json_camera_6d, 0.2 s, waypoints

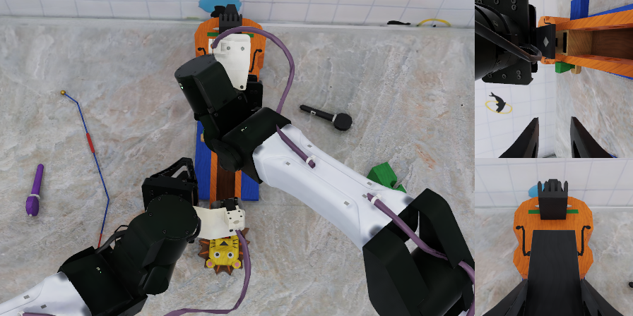R -13 -130 838, 1 -53 85, 100 3 0, 37. L -74 18 737, 17 -64 75, -2 76 65, 23. Camera 841, 2 -47 -88
{"right": {"position": [-0.013, -0.130, 0.838], "rotation": [0.030, -0.848, -0.530, 0.999, 0.033, 0.004], "gripper": 0.037}, "left": {"position": [-0.074, 0.018, 0.737], "rotation": [0.985, 0.125, -0.120, -0.017, 0.759, 0.650], "gripper": 0.023}}

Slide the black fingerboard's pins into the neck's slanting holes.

{"right": {"position": [-0.014, -0.131, 0.841], "rotation": [0.034, -0.846, -0.532, 0.999, 0.033, 0.011], "gripper": 0.000}, "left": {"position": [-0.074, 0.018, 0.737], "rotation": [0.985, 0.125, -0.120, -0.017, 0.759, 0.650], "gripper": 0.022}}
